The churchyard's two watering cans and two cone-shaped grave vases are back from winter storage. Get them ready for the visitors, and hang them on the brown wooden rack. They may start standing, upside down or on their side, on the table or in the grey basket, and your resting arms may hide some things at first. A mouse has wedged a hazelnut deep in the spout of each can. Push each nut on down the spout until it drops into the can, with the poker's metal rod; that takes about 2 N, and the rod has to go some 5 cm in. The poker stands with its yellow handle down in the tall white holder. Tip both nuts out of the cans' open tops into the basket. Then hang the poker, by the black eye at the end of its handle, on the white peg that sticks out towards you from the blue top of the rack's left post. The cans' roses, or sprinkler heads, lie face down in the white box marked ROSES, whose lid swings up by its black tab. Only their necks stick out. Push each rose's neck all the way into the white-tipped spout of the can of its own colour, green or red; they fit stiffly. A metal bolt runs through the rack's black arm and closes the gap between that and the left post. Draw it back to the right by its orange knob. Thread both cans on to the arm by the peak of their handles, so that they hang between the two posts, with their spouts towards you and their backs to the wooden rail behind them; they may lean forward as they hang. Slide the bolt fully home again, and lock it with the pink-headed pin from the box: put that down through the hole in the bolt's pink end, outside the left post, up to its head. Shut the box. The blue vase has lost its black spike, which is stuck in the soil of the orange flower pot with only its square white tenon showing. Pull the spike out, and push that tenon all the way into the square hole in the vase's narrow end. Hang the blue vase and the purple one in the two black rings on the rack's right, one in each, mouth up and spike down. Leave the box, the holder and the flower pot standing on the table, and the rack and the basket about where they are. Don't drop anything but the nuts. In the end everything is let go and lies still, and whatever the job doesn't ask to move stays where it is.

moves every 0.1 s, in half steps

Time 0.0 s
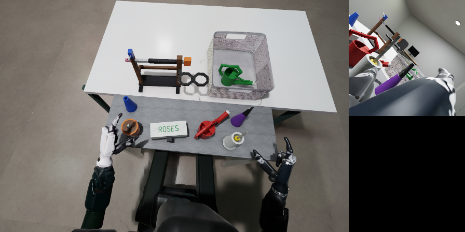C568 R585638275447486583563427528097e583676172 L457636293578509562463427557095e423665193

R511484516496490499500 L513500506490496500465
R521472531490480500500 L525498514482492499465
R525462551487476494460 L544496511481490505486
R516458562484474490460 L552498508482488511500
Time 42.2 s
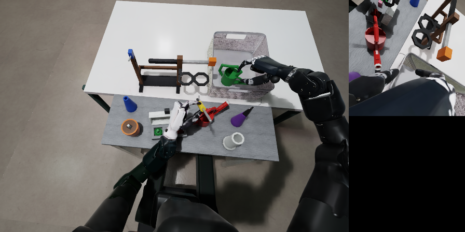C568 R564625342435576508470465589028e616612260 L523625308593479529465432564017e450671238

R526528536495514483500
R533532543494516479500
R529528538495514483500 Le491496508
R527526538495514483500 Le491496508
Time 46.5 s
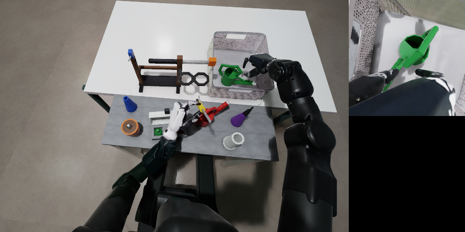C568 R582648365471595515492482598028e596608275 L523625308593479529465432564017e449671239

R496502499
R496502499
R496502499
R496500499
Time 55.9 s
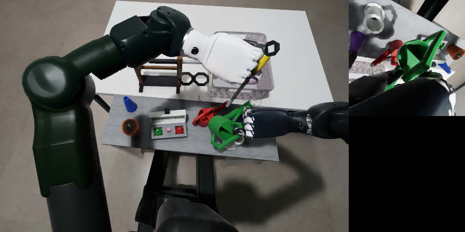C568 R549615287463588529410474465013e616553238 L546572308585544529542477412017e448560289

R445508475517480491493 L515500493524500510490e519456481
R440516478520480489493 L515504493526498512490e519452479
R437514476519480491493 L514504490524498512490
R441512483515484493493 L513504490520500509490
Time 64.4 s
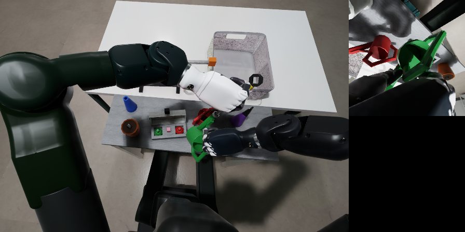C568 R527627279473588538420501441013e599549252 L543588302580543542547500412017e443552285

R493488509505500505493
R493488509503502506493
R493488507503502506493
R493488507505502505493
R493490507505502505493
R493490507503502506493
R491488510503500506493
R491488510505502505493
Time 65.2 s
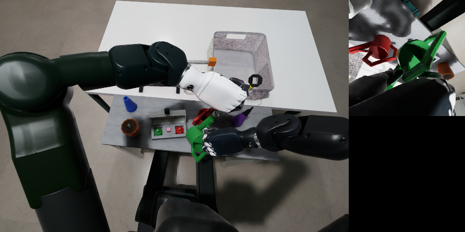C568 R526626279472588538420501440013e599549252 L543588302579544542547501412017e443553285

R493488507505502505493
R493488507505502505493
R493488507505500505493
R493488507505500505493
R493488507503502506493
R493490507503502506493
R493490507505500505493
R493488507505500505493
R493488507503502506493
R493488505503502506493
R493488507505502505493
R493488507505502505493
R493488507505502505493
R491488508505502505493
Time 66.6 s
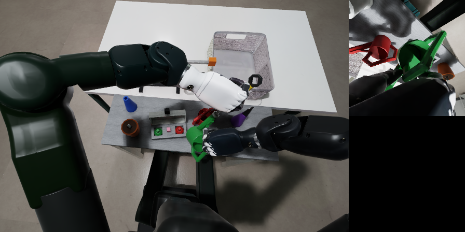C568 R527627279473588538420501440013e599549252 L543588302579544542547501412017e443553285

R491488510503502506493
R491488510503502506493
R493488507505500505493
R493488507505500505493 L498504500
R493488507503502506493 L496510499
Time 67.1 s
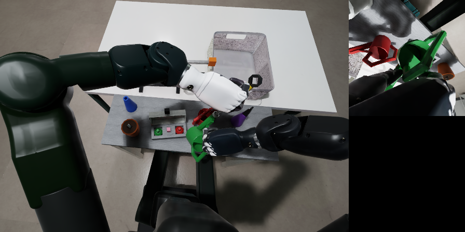C568 R527627279473588538420501440013e599549252 L543589302580544542547501411017e443553285

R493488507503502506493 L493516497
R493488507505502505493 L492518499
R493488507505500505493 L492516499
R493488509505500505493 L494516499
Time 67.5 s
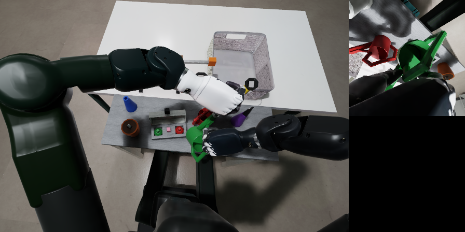C568 R527627279473588538420501440013e599549252 L542591301580544542546501411017e442554285

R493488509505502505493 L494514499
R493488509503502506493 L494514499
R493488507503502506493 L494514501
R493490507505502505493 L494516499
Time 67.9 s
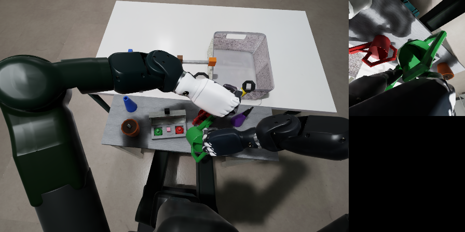C568 R526627279472588538420501440013e600549252 L541593300580543542546501411017e441555286

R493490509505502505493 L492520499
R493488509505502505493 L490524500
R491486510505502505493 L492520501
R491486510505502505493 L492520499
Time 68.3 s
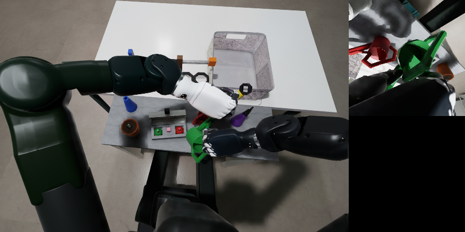C568 R527627279473589537420500440013e600549252 L540596300580543542546500411017e440556286

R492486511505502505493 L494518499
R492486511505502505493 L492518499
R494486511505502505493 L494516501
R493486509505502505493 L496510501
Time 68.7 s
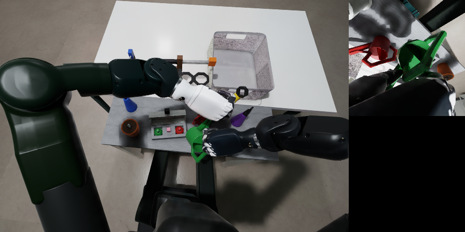C568 R527627279473588538420500440013e600549252 L539598300580544542546501411017e439558287

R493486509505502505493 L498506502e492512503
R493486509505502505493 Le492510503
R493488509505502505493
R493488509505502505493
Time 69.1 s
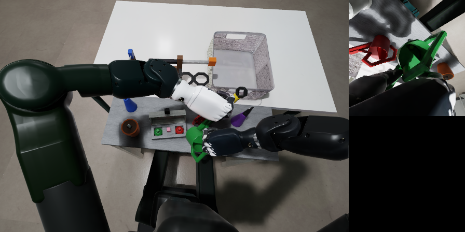C568 R526627279472588538420500440013e600549252 L539599300580543542546500411017e438559287

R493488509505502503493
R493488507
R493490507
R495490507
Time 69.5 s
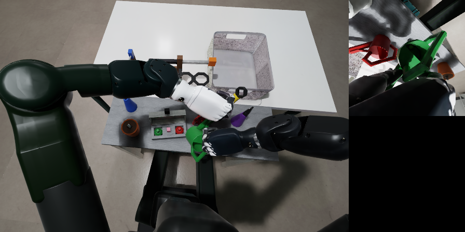C568 R526626279472588538420501441013e599549252 L539599300580544542547501411017e438559287

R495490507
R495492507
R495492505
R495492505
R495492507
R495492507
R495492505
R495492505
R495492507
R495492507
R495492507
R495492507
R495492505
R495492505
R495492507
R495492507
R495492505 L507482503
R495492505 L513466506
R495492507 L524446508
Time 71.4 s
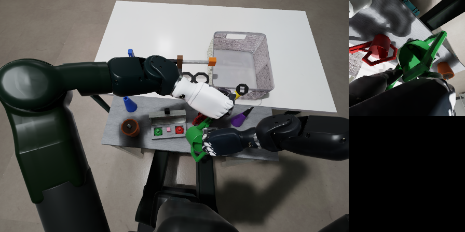C568 R526626279472588539420501441013e599549252 L540596301579545543548500412017e439557287

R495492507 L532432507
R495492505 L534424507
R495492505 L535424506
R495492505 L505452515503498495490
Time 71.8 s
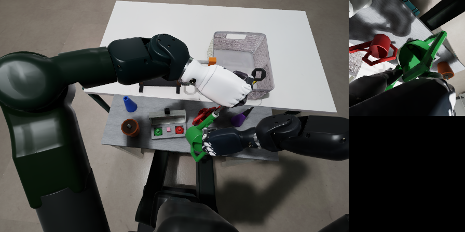C568 R526626279472588539420501441013e599549252 L545584304579544543548501412017e443553285

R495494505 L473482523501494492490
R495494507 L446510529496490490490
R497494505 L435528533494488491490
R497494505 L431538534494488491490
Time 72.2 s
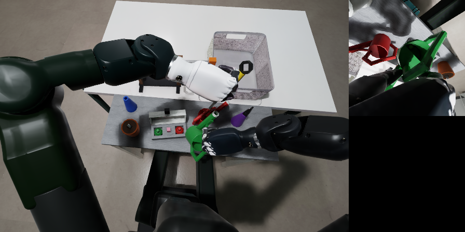C568 R526626279472588539419501441013e599549252 L536585308579540547552497415017e436555284

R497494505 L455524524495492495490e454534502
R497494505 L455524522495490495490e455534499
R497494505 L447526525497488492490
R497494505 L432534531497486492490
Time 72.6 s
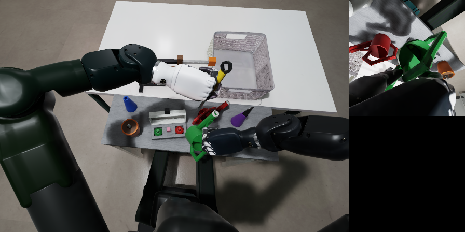C568 R526626280472588539419501441013e599549252 L527590313577538551557493418017e427561284

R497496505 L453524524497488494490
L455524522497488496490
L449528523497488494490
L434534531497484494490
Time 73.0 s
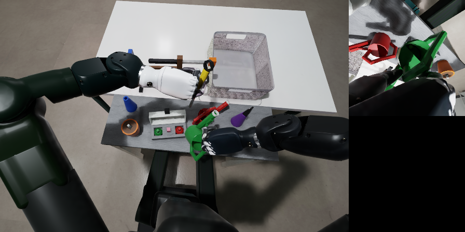C568 R526626280472587540419501441013e599549252 L518595317574536557563490423017e420565282

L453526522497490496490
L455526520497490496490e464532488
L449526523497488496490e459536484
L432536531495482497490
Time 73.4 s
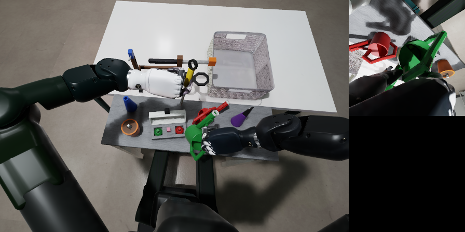C568 R526625280471587540419501441013e599549252 L508600321571535562569488428017e413570280

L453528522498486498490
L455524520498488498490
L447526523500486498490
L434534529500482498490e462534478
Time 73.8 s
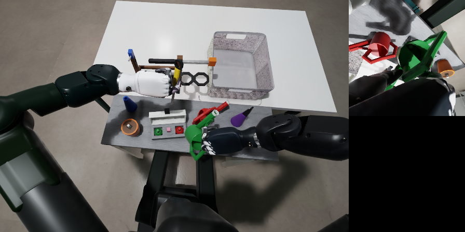C568 R526625280471587540419501441013e599549252 L499604326565535568575487435017e408574277

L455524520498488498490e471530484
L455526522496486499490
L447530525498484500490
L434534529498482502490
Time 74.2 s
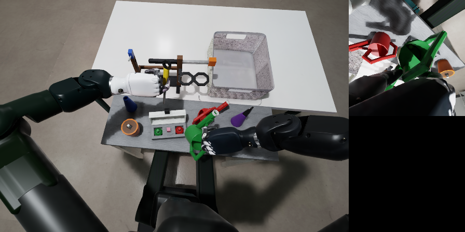C568 R526625280471587540419501441013e599549252 L491609329560536572579486441017e403578274

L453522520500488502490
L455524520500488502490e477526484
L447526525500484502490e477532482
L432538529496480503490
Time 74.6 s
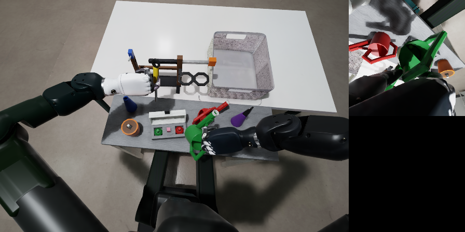C568 R526625280471587540419501441013e599549252 L481614334551536578585488450017e399582271

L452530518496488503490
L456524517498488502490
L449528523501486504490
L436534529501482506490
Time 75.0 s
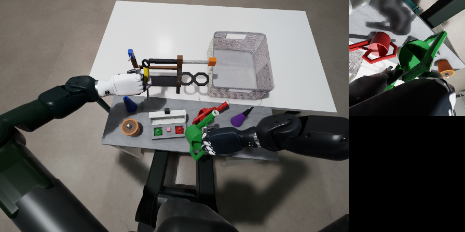C568 R526625280471587540419501441013e599549252 L471619339543538582590490458017e396584268

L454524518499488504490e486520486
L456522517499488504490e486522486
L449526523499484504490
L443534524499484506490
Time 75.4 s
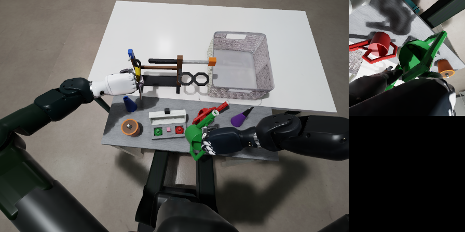C568 R526625280471587540419501441013e599549252 L462624343534540585594493466017e394587266

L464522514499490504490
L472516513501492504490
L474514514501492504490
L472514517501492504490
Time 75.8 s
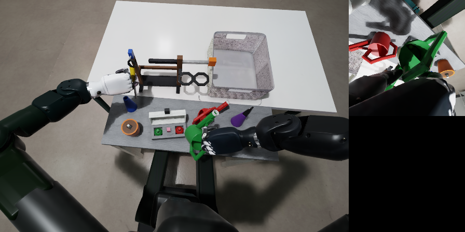C568 R526625280471587540419501441013e599549252 L457627345528541587596495471017e394588266

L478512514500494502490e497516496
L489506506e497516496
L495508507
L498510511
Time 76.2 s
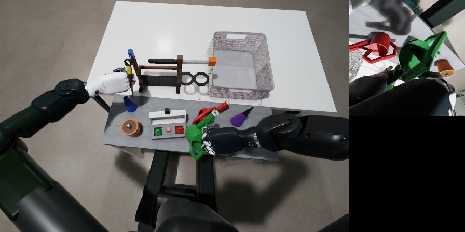C568 R526625280471587540419501441013e599549252 L453628348525541588597496475017e393590265

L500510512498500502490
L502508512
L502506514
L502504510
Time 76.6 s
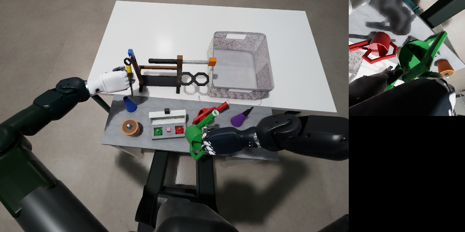C568 R526625280471587540419501441013e599549252 L452630350523542588597497475017e394591267

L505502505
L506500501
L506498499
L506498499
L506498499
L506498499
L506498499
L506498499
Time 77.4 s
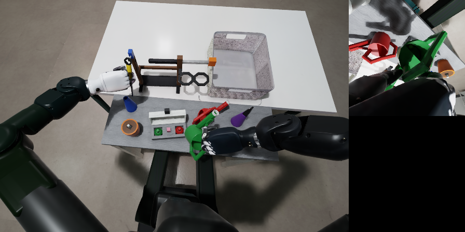C568 R526625280471587540419501441013e599549252 L452630351524542588597497475017e395592267

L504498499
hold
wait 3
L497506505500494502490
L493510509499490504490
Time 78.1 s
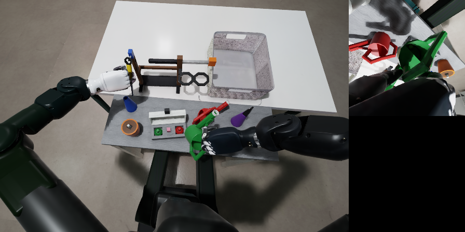C568 R526625280471587540419501441013e599549252 L452631351522542588597498477017e395592268

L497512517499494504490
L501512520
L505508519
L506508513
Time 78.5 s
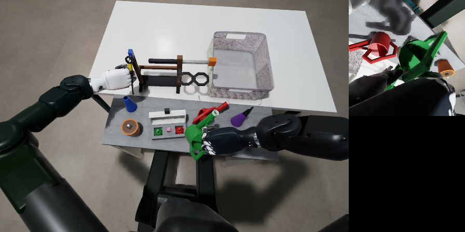C568 R526625280471587540419501441013e599549252 L452633355520543588598499478017e397593270

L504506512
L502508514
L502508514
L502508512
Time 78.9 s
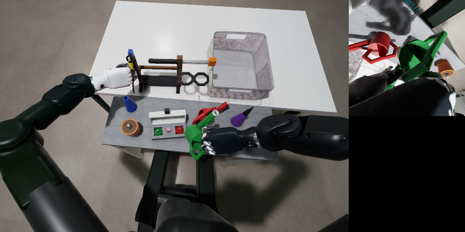C568 R526625280471587540419501441013e599549252 L452634357520543588598499478017e399594271

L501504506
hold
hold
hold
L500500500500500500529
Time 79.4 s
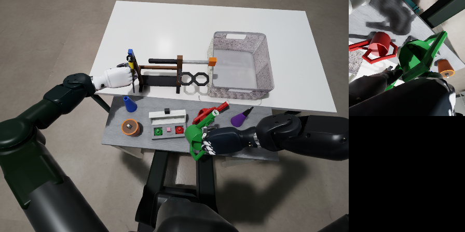C568 R526625280471587540419501441013e599549252 L452634358520543588598499478017e399595272

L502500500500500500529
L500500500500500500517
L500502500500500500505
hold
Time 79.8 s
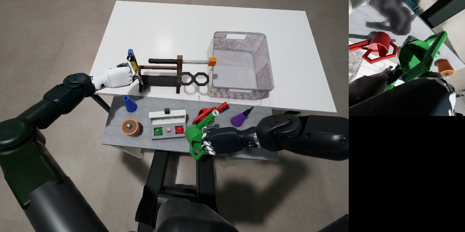C568 R526625280471587540419501441013e599549252 L452634358520543588598499478033e399595272

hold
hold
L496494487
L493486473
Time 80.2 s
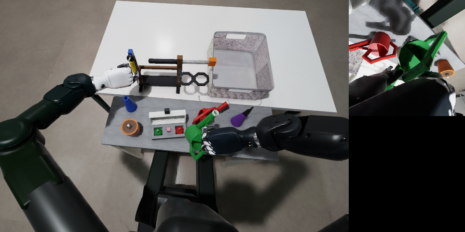C568 R526625280471587540419501441013e599549252 L453634356521543588597499477033e398594271

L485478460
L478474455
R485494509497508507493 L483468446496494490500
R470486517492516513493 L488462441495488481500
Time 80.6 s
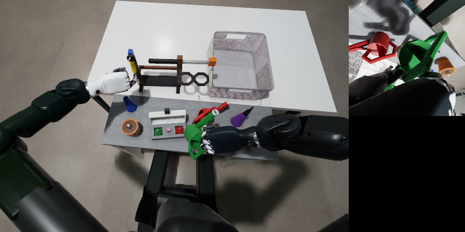C568 R524624281470587539417497445013e599549252 L453628347522543588598495478033e392590264

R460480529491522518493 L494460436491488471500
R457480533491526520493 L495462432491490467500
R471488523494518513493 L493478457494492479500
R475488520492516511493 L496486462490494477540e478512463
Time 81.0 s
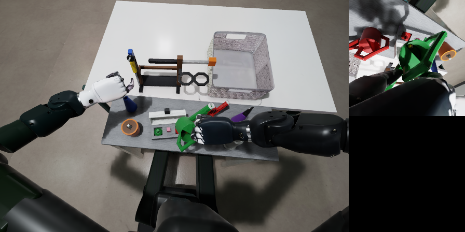C568 R517620286467586539410483459013e597550255 L454621336526543587595475483043e387587255

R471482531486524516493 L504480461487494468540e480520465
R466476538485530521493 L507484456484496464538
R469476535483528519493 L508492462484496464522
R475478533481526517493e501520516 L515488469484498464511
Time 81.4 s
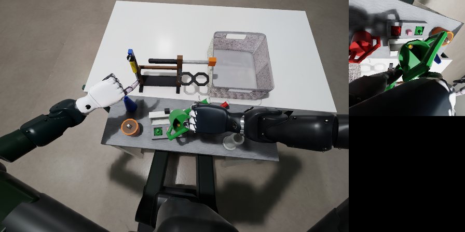C568 R512616293463586536407469478013e596552257 L456617330534543583588454488088e384590251

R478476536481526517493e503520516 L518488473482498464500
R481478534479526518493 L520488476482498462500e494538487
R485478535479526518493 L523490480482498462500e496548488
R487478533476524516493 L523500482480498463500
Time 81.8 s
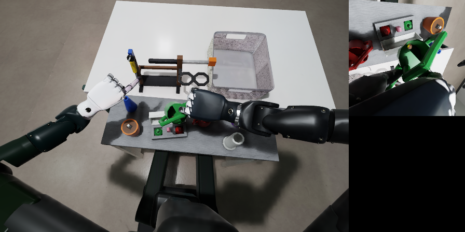C568 R509611300459587528411455506013e596555259 L461613325546542578571429496089e383596249

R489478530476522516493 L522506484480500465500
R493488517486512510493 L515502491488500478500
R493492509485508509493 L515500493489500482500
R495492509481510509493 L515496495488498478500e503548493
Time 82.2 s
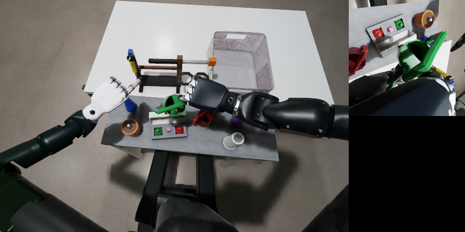C568 R508608306455586523416450523013e595556260 L464612324553540575558419503089e384602249

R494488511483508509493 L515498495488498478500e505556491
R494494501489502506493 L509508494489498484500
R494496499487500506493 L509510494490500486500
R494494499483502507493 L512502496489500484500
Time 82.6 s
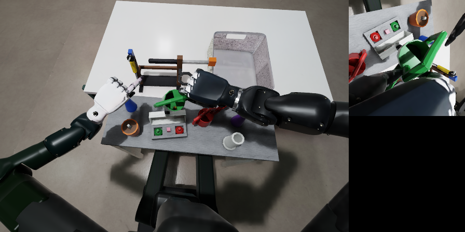C568 R508606308452586518421449533013e595556261 L467612323558538572548413508089e385609249

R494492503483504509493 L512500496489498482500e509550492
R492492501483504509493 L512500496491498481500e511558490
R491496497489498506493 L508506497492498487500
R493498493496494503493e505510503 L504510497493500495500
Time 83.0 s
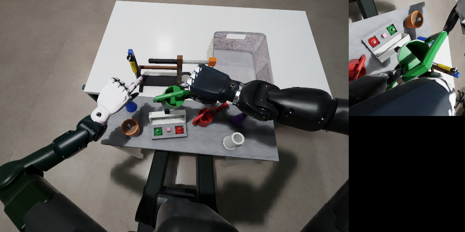C568 R508605310449585514425448541013e595557261 L469611322561535571539409512089e387616248

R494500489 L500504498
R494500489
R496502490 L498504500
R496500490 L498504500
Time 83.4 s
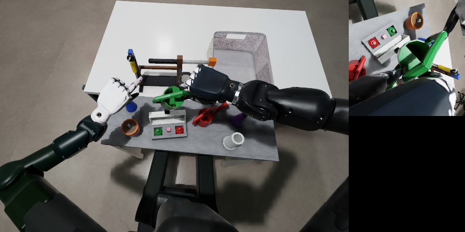C568 R508605310449585513425448541013e596558262 L469611322561535571539409512089e387617248

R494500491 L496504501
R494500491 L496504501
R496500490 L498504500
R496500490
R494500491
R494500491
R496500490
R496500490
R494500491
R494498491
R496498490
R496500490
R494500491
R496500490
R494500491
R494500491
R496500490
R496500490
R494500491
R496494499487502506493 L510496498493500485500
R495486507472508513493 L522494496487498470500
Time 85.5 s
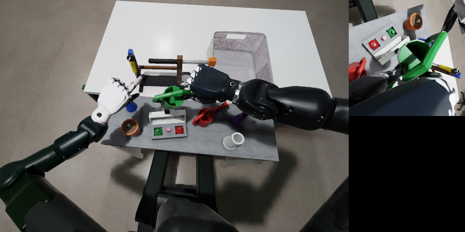C568 R508605311447584509427449546013e596558262 L470611322562534570533407516089e388619248

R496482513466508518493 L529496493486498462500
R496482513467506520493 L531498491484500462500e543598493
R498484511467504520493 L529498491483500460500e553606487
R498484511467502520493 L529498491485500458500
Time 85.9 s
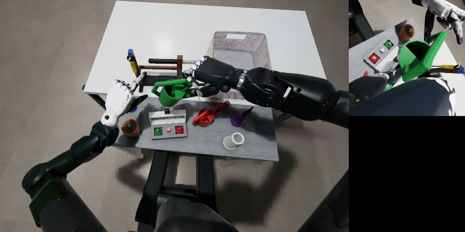C568 R509602315437578494438455564013e597561263 L475610321569525568509404526089e396635247

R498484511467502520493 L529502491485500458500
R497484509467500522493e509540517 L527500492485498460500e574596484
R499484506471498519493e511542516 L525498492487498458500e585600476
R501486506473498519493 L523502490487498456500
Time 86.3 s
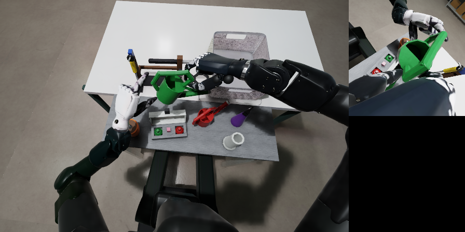C568 R510599318429567480445464575013e598567266 L480610320574512566484408536089e409651245

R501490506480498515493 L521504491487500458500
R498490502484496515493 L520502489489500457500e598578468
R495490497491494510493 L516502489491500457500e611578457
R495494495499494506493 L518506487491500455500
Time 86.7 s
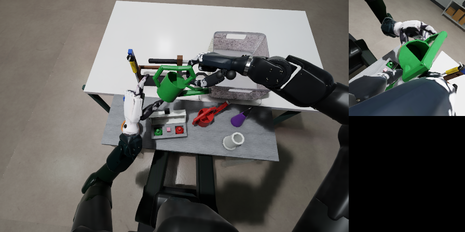C568 R511599319424560474448469579013e598570267 L484610317576496565460419542089e426664240

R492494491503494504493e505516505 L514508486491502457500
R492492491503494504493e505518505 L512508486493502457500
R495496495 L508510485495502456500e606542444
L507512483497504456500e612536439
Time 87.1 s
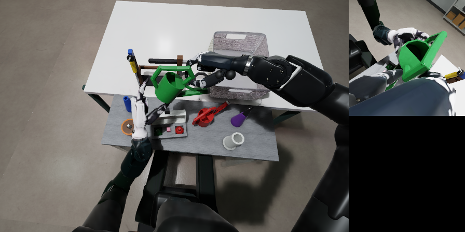C568 R510597318424559472446467577013e599572268 L486610315574479564442432545089e440671233

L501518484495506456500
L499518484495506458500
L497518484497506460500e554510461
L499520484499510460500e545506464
